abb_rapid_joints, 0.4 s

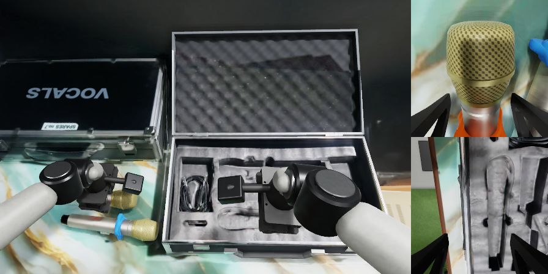R joints -59 62 -59 -118 5 41 -68, 427 -162 183, 0 17 -99, 100 2 1, 63. L joints -46 35 -56 -78 -21 28 -70, 511 216 25, -1 0 -100, -100 0 1, 63. Camera 191 -84 785, 56 7 -83, 6 -100 -4
T_ROB_R: MoveAbsJ [-59.2,62.4,-59.5,-118.2,4.6,41.0,-68.1], vmax, fine, tool0;
T_ROB_R: g_MoveTo 63.0;
T_ROB_L: MoveAbsJ [-46.1,34.8,-55.7,-77.6,-21.4,27.6,-69.7], vmax, fine, tool0;
T_ROB_L: g_MoveTo 63.2;

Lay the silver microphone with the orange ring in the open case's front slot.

T_ROB_R: MoveAbsJ [-58.5,63.0,-58.7,-118.2,6.1,40.2,-67.4], vmax, fine, tool0;
T_ROB_R: g_MoveTo 63.9;
T_ROB_L: MoveAbsJ [-46.1,34.9,-55.7,-77.5,-21.4,27.0,-69.6], vmax, fine, tool0;
T_ROB_L: g_MoveTo 23.4;
